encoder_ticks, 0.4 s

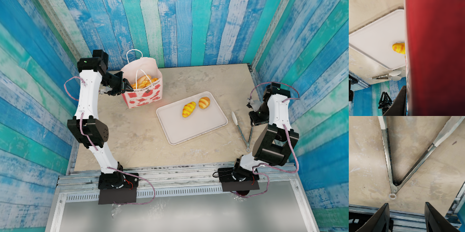R joints -25 84 69 -76 0 -37, 219 -404 136, -1 0 -100, 22 -98 -1, 33. L joints -1 107 120 -91 34 -89, 366 204 279, 16 -56 -81, 98 -3 22, 3. Camera -190 11 980, 49 -1 -87, -5 -100 -2
1769,3004,2836,1182,2052,1628,33,2040,3270,3414,1014,2434,1035,3

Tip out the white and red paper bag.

1769,3004,2836,1182,2052,1628,34,2109,3205,3346,1163,2378,1499,0
